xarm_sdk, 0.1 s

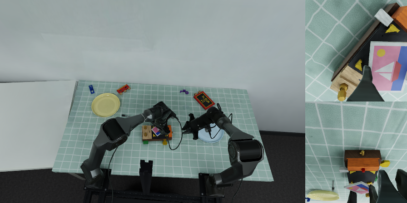R 251 -152 103, -6 49 -87, -99 -11 1, 15. L 264 -9 82, 0 2 -100, -74 -67 -1, 53. Camera -141 30 1025, 53 1 -85, 6 -100 3
right.set_servo_cartesian([250.5, -151.5, 103.0, 179.3, 29.6, -84.0])
right.set_gripper_position(132)
left.set_servo_cartesian([264.4, -9.2, 82.2, -179.3, 0.8, -47.7])
left.set_gripper_position(451)

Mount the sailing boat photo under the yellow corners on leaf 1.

right.set_servo_cartesian([250.6, -151.5, 102.8, 179.1, 29.6, -84.2])
right.set_gripper_position(135)
left.set_servo_cartesian([264.1, -14.2, 78.5, -179.4, 0.5, -47.4])
left.set_gripper_position(356)
